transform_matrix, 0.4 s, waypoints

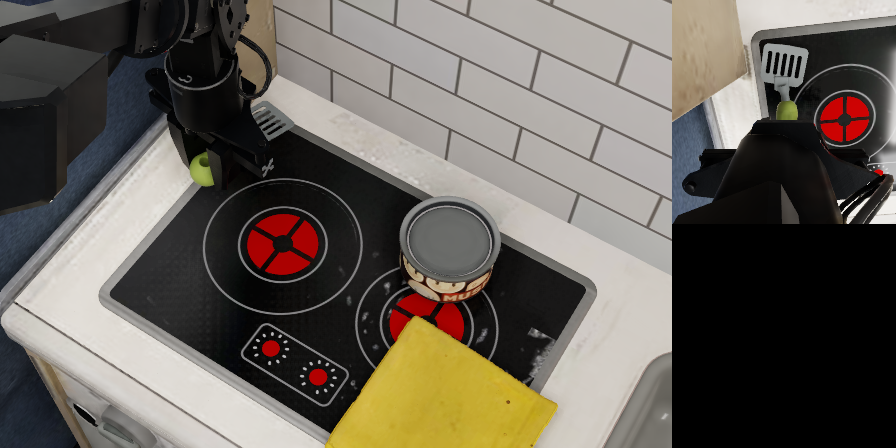R 337 118 43, 0 0 -100, -8 -100 0, 22. Camera 30 -191 635, 44 30 -84, 56 -83 0
matrix: 0.997 -0.080 0.003 0.337 -0.080 -0.997 0.002 0.118 0.003 -0.002 -1.000 0.043; gripper: 0.022

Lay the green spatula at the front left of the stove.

matrix: 0.938 0.346 0.017 0.300 0.346 -0.938 0.002 0.095 0.017 0.005 -1.000 0.046; gripper: 0.012
